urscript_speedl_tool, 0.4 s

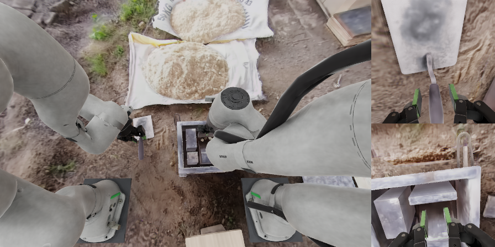R 119 652 205, -1 100 5, 100 0 6, 31. L -238 761 202, 34 93 -14, 92 -30 24, 51. Camera 806, 0 93 36, 100 0 0

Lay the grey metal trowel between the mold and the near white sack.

speedl(in_tool([0.053, 0.136, -0.156, -0.02, 0.14, 0.05]), a=5) # right
rq_move(161) # right
speedl(in_tool([0.000, 0.000, 0.012, 0.00, 0.00, 0.00]), a=5) # left
rq_move(221) # left
